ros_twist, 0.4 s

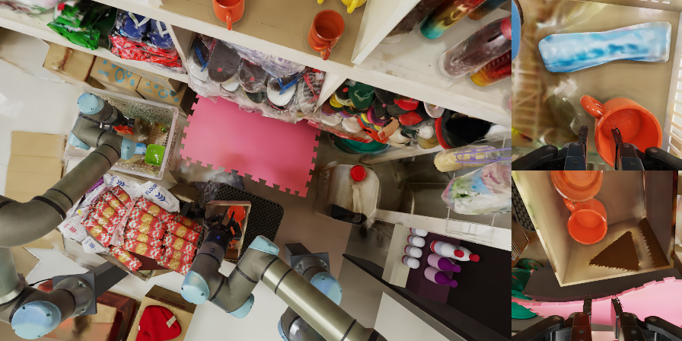R 285 -168 205, 54 -26 -80, 42 91 -2, 22. L 704 285 -103, 0 0 -100, 21 98 0, 25. Camera 373 -228 1202, 6 -5 -100, -8 -100 4

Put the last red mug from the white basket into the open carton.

right_twist: {linear: {x: 0.000, y: 0.001, z: 0.000}, angular: {x: 0.00, y: 0.00, z: 0.00}}
right_gripper: {position: 0.022}
left_twist: {linear: {x: 0.000, y: 0.001, z: -0.039}, angular: {x: 0.00, y: 0.00, z: 0.00}}
left_gripper: {position: 0.022}
